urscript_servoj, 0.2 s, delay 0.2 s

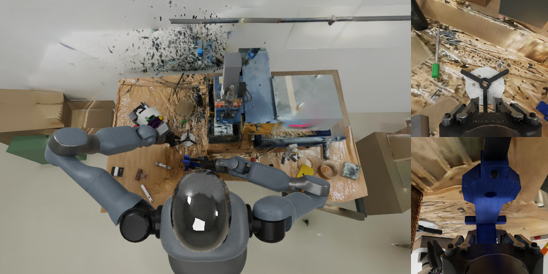R joints -32 43 -45 110 -148 12 13, 310 89 29, 20 85 -49, -97 23 0, 34. L joints 130 43 -60 -106 -84 13 6, 443 137 40, 23 -45 -87, -88 -48 1, 24. Camera -16 -15 1283, 36 1 -93, -1 -100 -1
servoj([-0.5578, 0.7436, -0.7922, 1.9258, -2.5796, 0.2172, 0.2220]) # right
rq_move(171) # right
servoj([2.2755, 0.7535, -1.0515, -1.8558, -1.4614, 0.2186, 0.1131]) # left
rq_move(196) # left

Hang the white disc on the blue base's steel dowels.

rq_move(210) # right
servoj([2.3080, 0.7753, -1.0634, -1.8375, -1.4677, 0.2045, 0.0985]) # left
rq_move(194) # left
